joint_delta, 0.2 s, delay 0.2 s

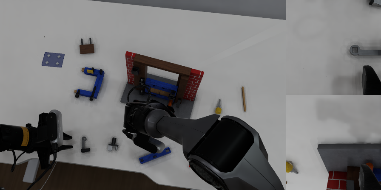R joints 56 132 -78 -44 49 -73, 315 -39 53, 42 -29 -86, 35 93 -15, 19. L joints 16 113 -14 78 -38 15, 191 218 52, 21 -57 -79, -96 -28 -5, 19. Camera 5 -17 886, 39 5 -92, 13 -99 0

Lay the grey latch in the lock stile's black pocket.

R495478517671478701501 L481392479416613473501
